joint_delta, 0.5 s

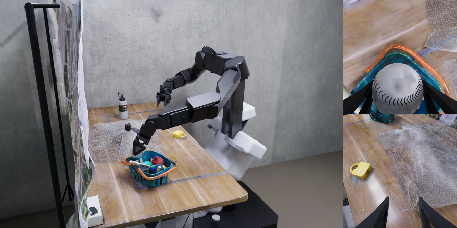R joints 8 58 13 -113 -51 27 27, 324 -231 154, 50 68 -53, 80 -60 -2, 45. L joints 66 -36 -62 36 64 -30 -53, 645 363 146, 41 -22 -89, -45 -89 1, 71. Camera 947 1686 824, -32 -88 -34, -94 34 0

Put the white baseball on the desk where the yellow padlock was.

R481423527495540534477515 L455429546732593630405460
